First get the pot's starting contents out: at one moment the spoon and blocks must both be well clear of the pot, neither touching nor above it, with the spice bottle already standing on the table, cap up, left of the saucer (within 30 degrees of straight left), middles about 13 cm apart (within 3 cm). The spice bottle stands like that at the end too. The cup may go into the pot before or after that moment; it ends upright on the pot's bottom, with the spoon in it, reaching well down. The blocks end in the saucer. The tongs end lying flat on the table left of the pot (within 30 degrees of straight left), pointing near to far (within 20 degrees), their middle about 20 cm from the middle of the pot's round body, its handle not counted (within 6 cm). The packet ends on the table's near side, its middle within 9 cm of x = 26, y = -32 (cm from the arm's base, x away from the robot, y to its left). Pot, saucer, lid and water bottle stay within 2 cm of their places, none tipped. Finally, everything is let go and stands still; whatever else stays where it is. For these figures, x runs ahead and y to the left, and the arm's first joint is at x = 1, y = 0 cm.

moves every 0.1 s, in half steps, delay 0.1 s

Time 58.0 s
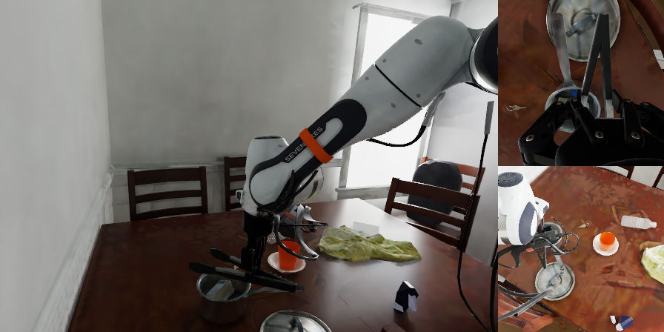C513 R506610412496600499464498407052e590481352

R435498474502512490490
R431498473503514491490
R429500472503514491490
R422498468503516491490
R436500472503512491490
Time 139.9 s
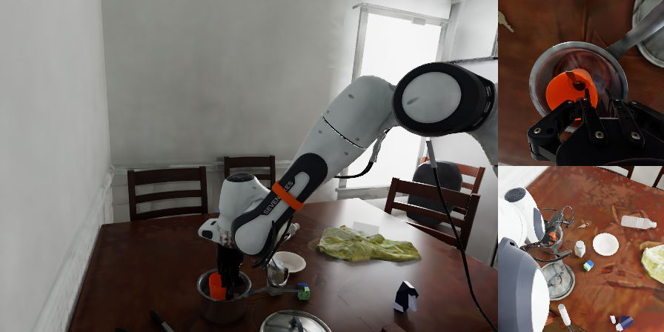C513 R491633425495599511545512412027e576497370

R501494503
R501494503
R501494503
R501494503
R501494503
R501494503
R503470497
R506446494
R513408492
R526380488498502499500
R556394493495506496507
R583420500491510497507
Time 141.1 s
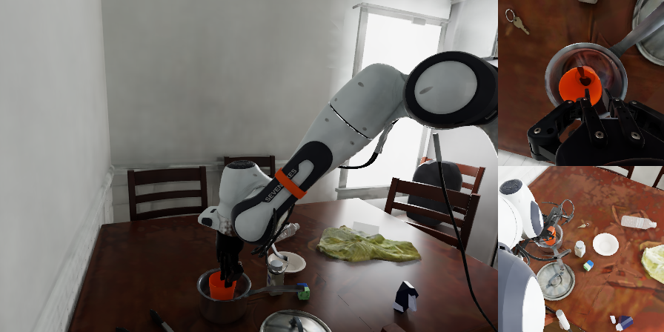C513 R490623427494599514544515412028e579494367

R599450508489512496505
R607478515488512498506
R608492518486512497506
R606498517486512497506
R604498519488512498506
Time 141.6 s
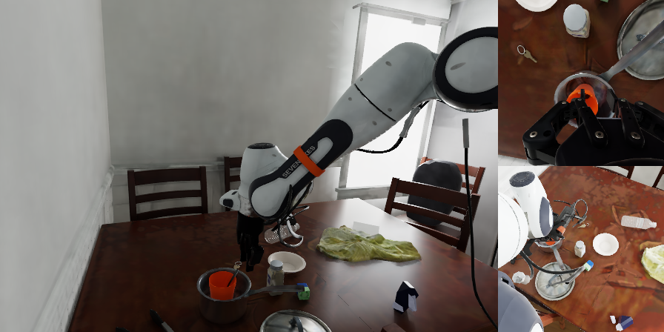C513 R505615433496599512536512407041e588487364

R601496520488512498506
R601494520487512500505
R599494519487512500506
R601492520487512500506
R599492519488512498506
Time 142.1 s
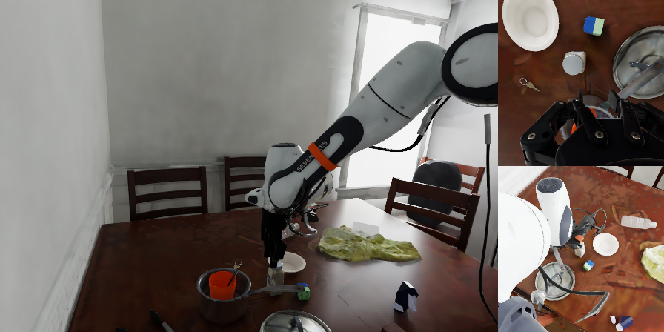C513 R523616441498600508527508404049e593484365

R572492507489508500500
R570492506489508500506
R572494507489508500506
R584494514489510500505
R582514515489510500500
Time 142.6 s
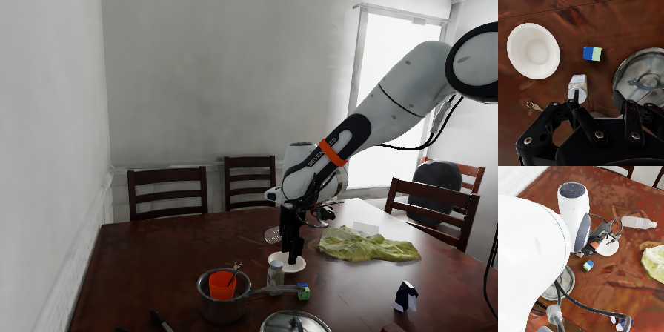C513 R537616447500600505519505402060e597483366

R572528511489508500500
R556538503489506500500
R538540501490504503500
R520534499492502504500
R507534498494500504500
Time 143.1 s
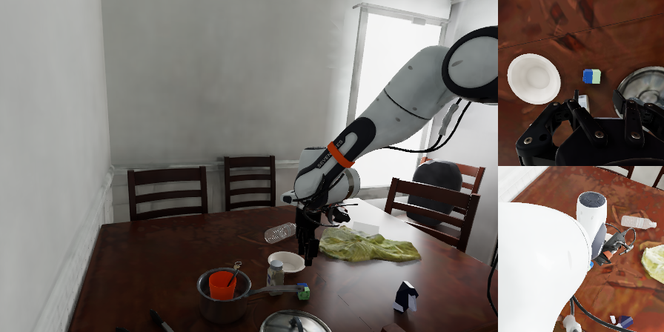C513 R549621451502600502512501401060e599484369

R501532498496498505500
R497532497496498505500
R497530497496498505500
R497528497496498505500
R497526497496498505500
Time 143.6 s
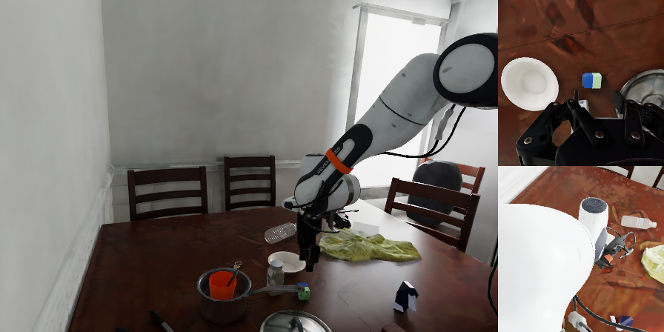C513 R550625451502600501512501401060e598486371

R497526497496498505500
R496522499498498506500
R496516499498498506500
R496512499496498505500
R497508497496498505500
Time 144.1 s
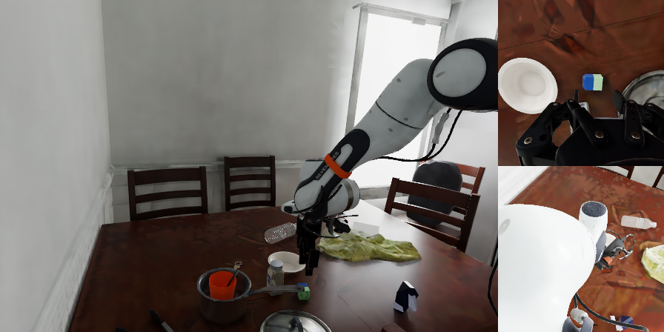C513 R550628451502600501512501401060e597487373

R497506497496498505500
R497506497496498505500
R497506497496498505500
R497506497496496505500
R499504497
R498504499
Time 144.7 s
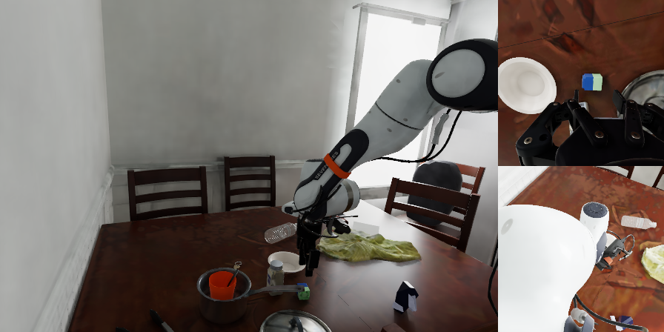C513 R550629450501600500512500401060e597487373

R496502499
R494502498
R492502497
R494500498
R496500499
